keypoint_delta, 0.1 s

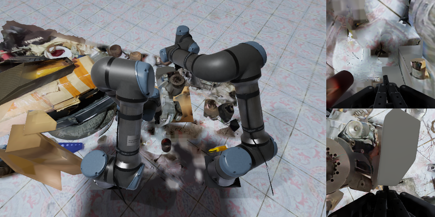R 80 928 887, -7 100 -3, -42 0 91, 0. L -58 1113 546, 5 99 -14, -2 14 99, 0. Camera 1206, -2 86 51, 100 2 0

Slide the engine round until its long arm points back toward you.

R489500504502500495496500502 L509497499504500502505500502
